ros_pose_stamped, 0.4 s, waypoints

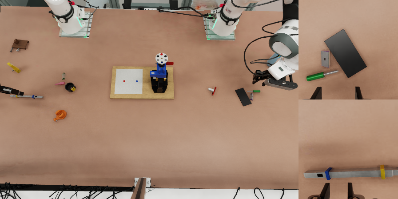R 521 -723 70, -11 29 -95, -20 -94 -27, 28. L 463 623 133, 0 -1 -100, -25 -97 1, 50. Camera 840 27 936, -32 0 -95, -1 100 0
right_pose: {position: {x: 0.5207, y: -0.7226, z: 0.0700}, orientation: {x: -0.983, y: 0.094, z: 0.068, w: 0.142}}
right_gripper: {position: 0.0280}
left_pose: {position: {x: 0.4627, y: 0.6229, z: 0.1333}, orientation: {x: 0.992, y: -0.124, z: 0.003, w: 0.004}}
left_gripper: {position: 0.0498}

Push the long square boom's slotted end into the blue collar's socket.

right_pose: {position: {x: 0.5206, y: -0.7272, z: 0.0699}, orientation: {x: -0.982, y: -0.032, z: 0.051, w: 0.181}}
right_gripper: {position: 0.0284}
left_pose: {position: {x: 0.4627, y: 0.6227, z: 0.1331}, orientation: {x: 0.992, y: -0.124, z: 0.003, w: 0.004}}
left_gripper: {position: 0.0497}
